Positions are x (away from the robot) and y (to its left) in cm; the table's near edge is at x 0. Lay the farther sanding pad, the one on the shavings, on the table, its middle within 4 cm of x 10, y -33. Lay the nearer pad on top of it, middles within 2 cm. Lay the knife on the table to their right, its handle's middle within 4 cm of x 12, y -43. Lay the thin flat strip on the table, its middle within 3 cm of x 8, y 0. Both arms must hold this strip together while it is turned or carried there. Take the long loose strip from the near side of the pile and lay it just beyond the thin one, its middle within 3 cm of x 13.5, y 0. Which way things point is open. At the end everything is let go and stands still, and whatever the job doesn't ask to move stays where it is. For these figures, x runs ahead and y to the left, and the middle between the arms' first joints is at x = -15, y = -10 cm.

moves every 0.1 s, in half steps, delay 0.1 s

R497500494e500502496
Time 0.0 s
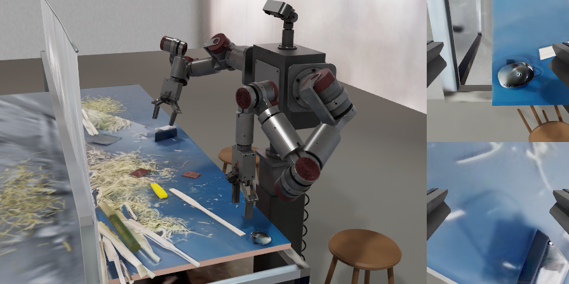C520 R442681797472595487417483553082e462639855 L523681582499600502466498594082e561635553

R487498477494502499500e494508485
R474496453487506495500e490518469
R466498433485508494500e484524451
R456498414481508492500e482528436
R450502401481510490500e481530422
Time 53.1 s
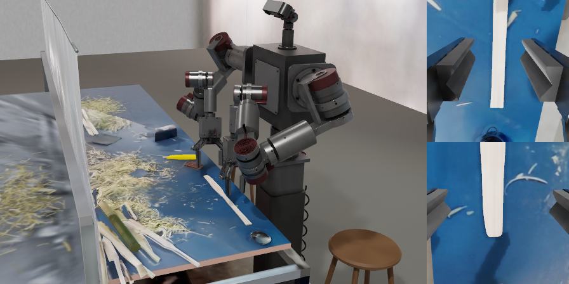C520 R497700711500596472406490466082e485660777 L521696650499600500593501536041e527636594

R389478585505522511500e400470554
R368470612508526515500e383456572
R374470615510524515500e396452574
R415478584507516511500e432462554
R464490534503508506500e472482523
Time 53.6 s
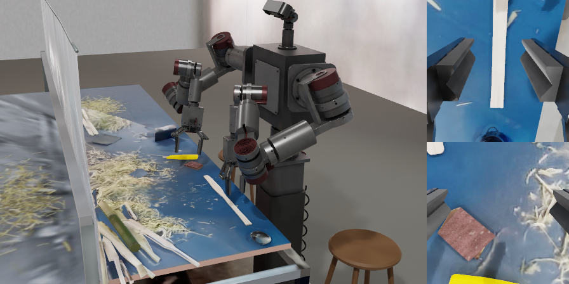C520 R472694734487597479403483483082e465653789 L521696650499600500593501536041e527636594

R489498507
hold
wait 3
L496502498e500500498
L487506495500498498500e500496496
L473508489498494496500e499492492
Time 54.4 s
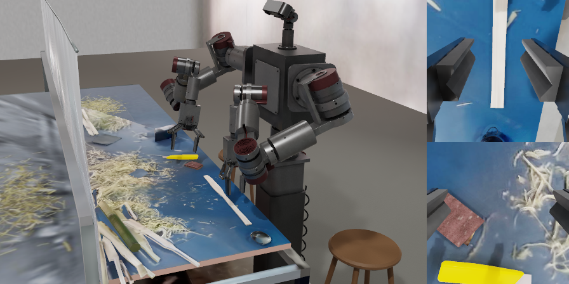C520 R469693737484597480403481485082e461651792 L521697650499600500593500536041e527635593

L459512481497492494500e499488488
L447516476499490494500e498486484
L436518465499486494500e498484482
L426518454499484494500e498480480
L417520443499482494500e498476480
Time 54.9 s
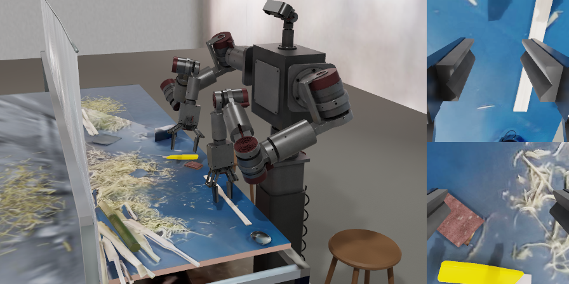C520 R469693737484597480403481485082e461651792 L508701644506600499590495543041e527633590

L409518430500480498500e497476478
L408516418500478500500e499476478
L409516406500478502500e501476478
L412512397500480504500e501476478
L419508391500480504500e502478480
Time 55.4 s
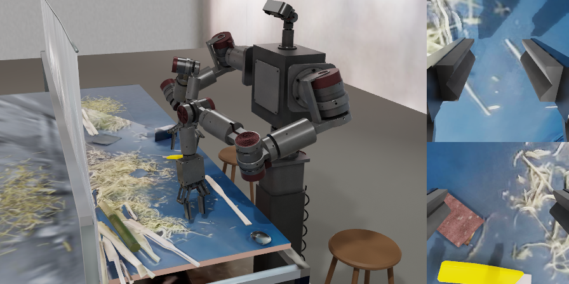C520 R469693737484597480403481485082e461651792 L487706626507600501582493556041e527627584

L429504387499480506500e502478482
L441502390499480506500e504480481
L454500399499484506500e504484483
L466498413497486506500e504488485
L477496436498490504500e503490490
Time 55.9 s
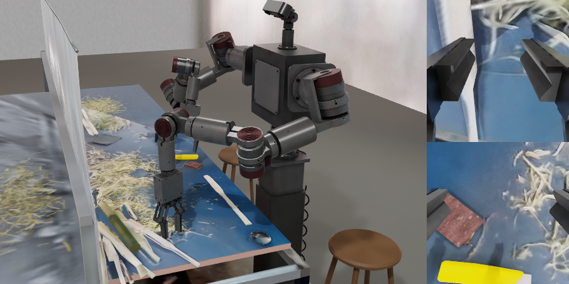C520 R469693737484597480403481485082e461651792 L468707596502600501572498569041e527622580

L487498461e502494496
L494498487e502498498
hold
hold
hold
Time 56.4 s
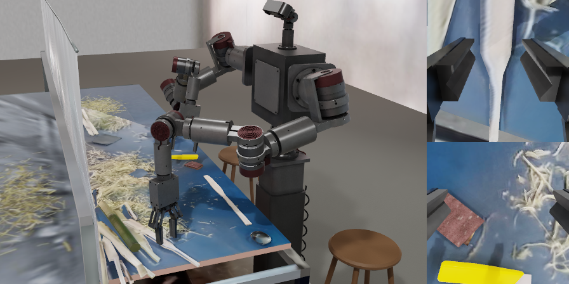C520 R469693737484597480403481485082e461651792 L466707589500600500570499572041e527621578

hold
L500502498
L500504498
L500506500498502502500
L500506500
L502506500
L500506498500502500500
L500506498
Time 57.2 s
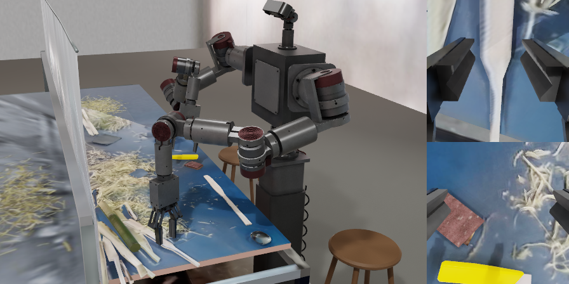C520 R469693737484597480403481485082e461651792 L465708589499600500571500571041e528621578

L500506500
L500506500500502500500
hold
L502504500
L502504500
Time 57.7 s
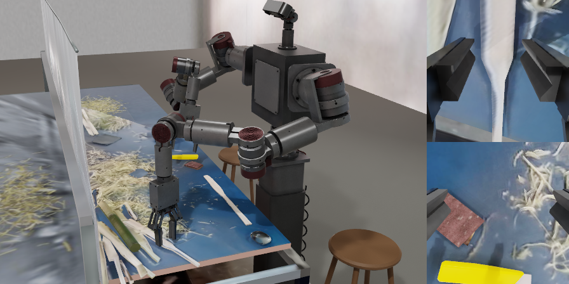C520 R469693737484597480403481485082e461651792 L465709589499600500572501570041e528622578

L500506500
L500506500
L500506500
L500506500
L500504500
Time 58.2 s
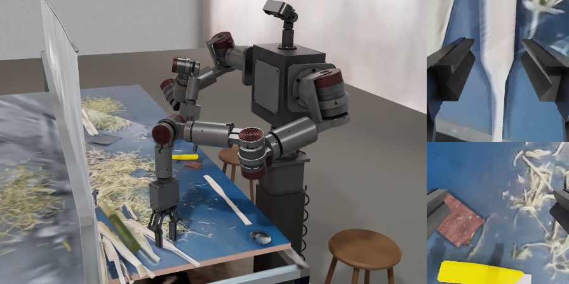C520 R469693737484597480403481485082e461651792 L465710589499600500572501570041e528622578

L500504500
L500506500
L502506500
L502506500
L500506500
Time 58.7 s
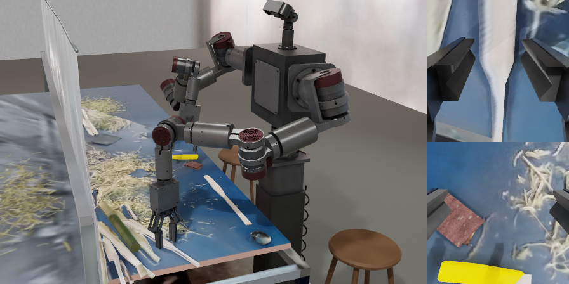C520 R469693737484597480403481485082e461651792 L465711589499600500572501570041e528623578

L500504500
L500504500
L500506500
L502506500
L502504500
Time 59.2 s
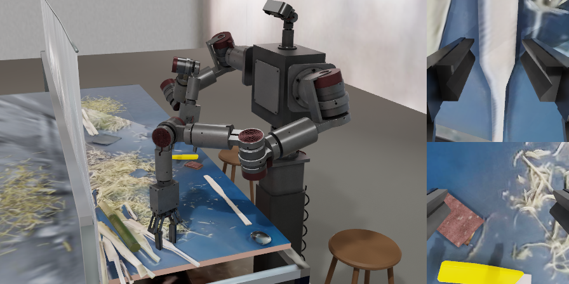C520 R469693737484597480403481485082e461651792 L465712589499600500572501570041e528623579

L500504500
L500504500
L500506500
L500506498
L500500500
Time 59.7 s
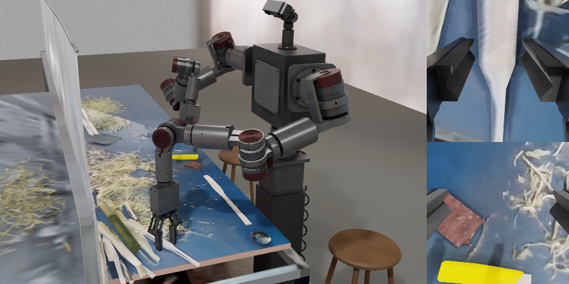C520 R469693737484597480403481485082e461651792 L465713589499600500572501570042e528623579

hold
L500500500
hold
L500498500500500500493
L500496500500500500493
L500498500500500500460
L500500500500500500463
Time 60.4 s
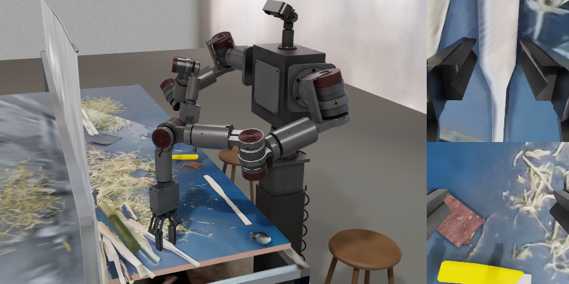C520 R469693737484597480403481485082e461651792 L465712589499600500572501570034e528623579

L500500500500500500471
L500500500500500500471
L500500500500500500471
L500494498
L500486500
L500462500
L500438500
L496428498
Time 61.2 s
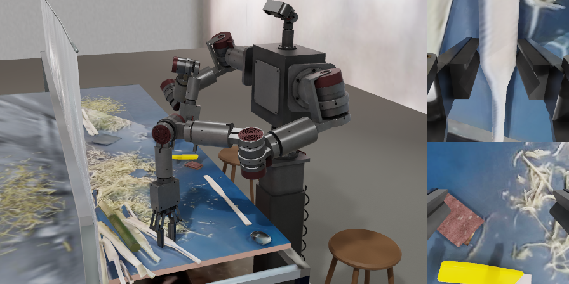C520 R469693737484597480403481485082e461651792 L466708588500600500572501570030e528621578

L496428498
L498458500
L496488500
hold
hold
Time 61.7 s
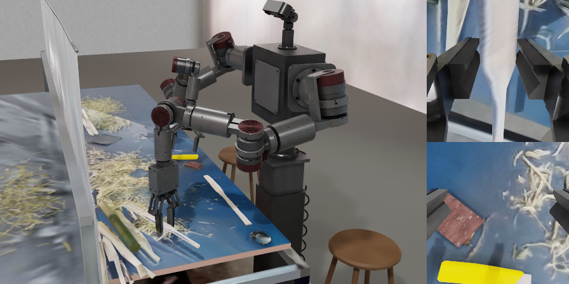C520 R469693737484597480403481485082e461651792 L465696588499600500572501570030e527616577

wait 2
L501502512500502500490e498502502
L507512545498508498490e495510513
L516524589496514496490e489520527
L531536625494520497490e486528540
L546542654494526499490e485534548
L566542672498530498490e486538556
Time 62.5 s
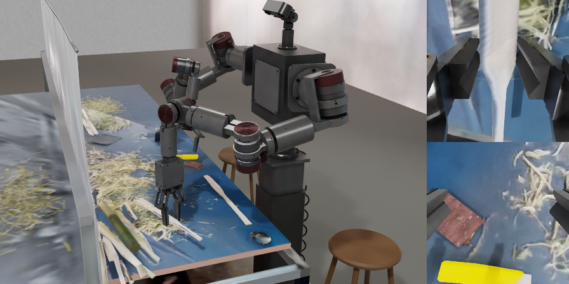C520 R469693737484597480403481485082e461651792 L470702609500600497578502562030e525620584

L585538677500532498490e489540562
L598532672502532500490e493540563
L605524657506530501490e496538557
L599516627506524499490e500532550
L581510595506520499490e501522540
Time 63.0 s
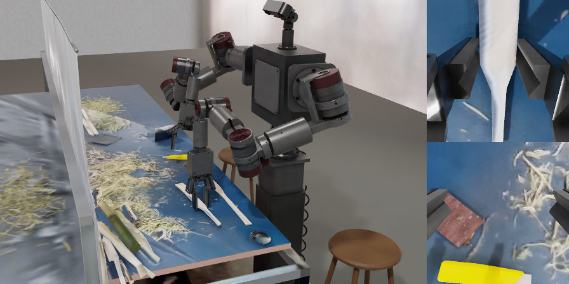C520 R469693737484597480403481485082e461651792 L493710652499600498591502541030e523629598

L551504557504512500490e501514522
L520502520e501506508
L504500504
hold
hold
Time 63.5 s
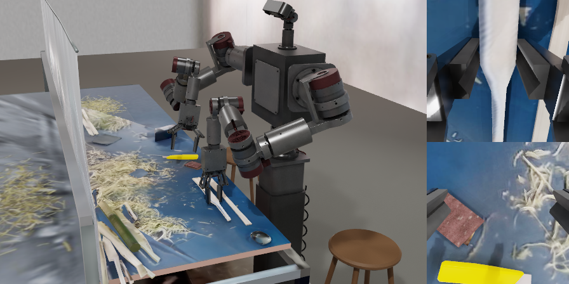C520 R469693737484597480403481485082e461651792 L502710662499600500594501534030e523632603

hold
L498506500
L498510500502498502490
L500506502502500502514
L502502500500500500512
L500500500500500500510
hold
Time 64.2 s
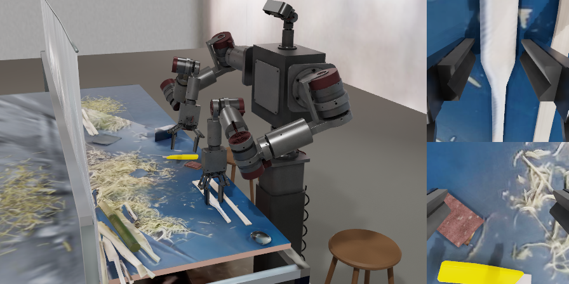C520 R469693737484597480403481485082e461651792 L502712662499600501594501534040e523633602

hold
hold
L500488500
L500476500
L500456500500500500540
L498438500500500500540
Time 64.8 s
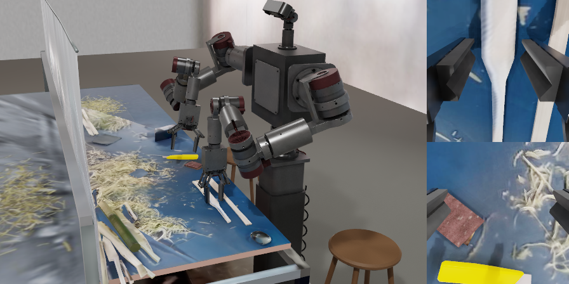C520 R469693737484597480403481485082e461651792 L502709661499600500594501535047e523631602

L496430500500500500529
L496430502500500502511
L498458502
L498488500
hold
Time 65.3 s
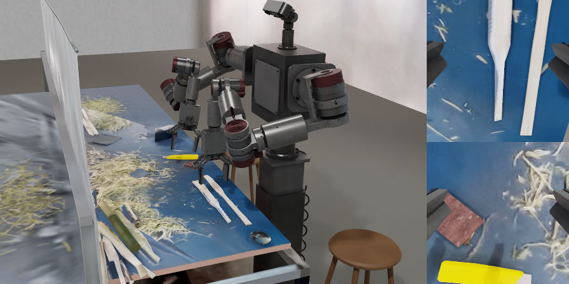C520 R469693737484597480403481485082e461651792 L502694662498600501594502535082e519624603

hold
hold
hold
hold
hold
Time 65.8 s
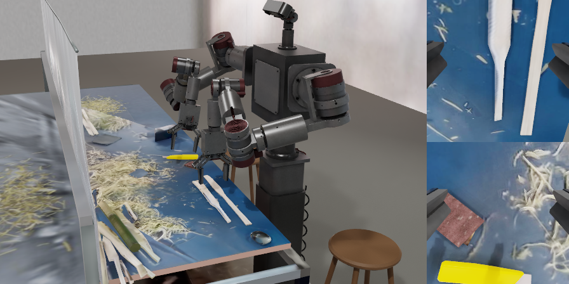C520 R469693737484597480403481485082e461651792 L502694662498600501594502535082e519624603

hold
hold
hold
hold
hold
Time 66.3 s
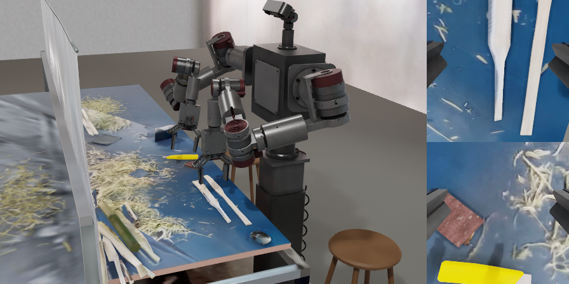C520 R469693737484597480403481485082e461651792 L502694662498600501594502535082e519624603

hold
hold
hold
hold
hold
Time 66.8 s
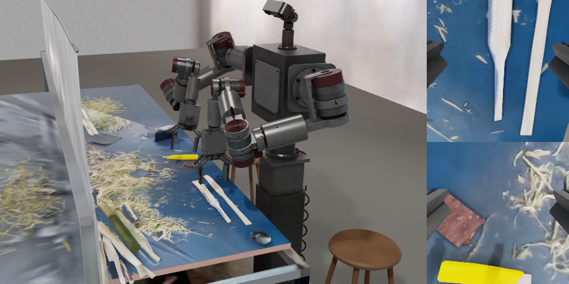C520 R469693737484597480403481485082e461651792 L502694662498600501594502535082e519624603

done
